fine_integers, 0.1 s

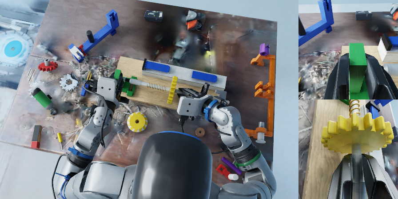R 295 -2 66, 46 73 -51, 78 -6 62, 12. L 305 195 86, 97 -3 -24, -3 -100 1, 16. Camera -1 41 859, 31 6 -95, 19 -98 0
29484,-158,6627,-16218,-20854,-15033,1247,30450,19505,8608,24561,-330,19192,1597

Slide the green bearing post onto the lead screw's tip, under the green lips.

29484,-158,6627,-16218,-20854,-15033,0,30464,18575,8691,24288,-443,19133,66
